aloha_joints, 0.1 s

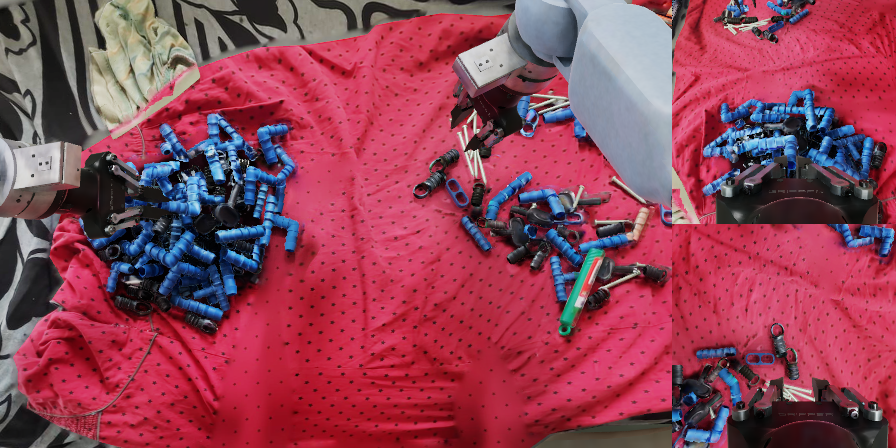R joints 32 78 -101 36 40 14 -62, 669 -135 66, 2 20 -98, 89 44 11, 32. L joints 0 -39 32 -71 -14 3 69, 579 219 99, 15 -56 -82, -98 3 -21, 10. Camera 179 44 1107, 34 -2 -94, -5 -100 0
[-0.004, -0.676, 0.563, -1.237, -0.246, 0.057, 1.196, 0.10, 0.563, 1.353, -1.757, 0.621, 0.705, 0.251, -1.090, 0.30]

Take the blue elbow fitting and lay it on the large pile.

[-0.004, -0.676, 0.563, -1.237, -0.247, 0.057, 1.196, 0.00, 0.561, 1.354, -1.758, 0.623, 0.691, 0.259, -1.084, 0.31]
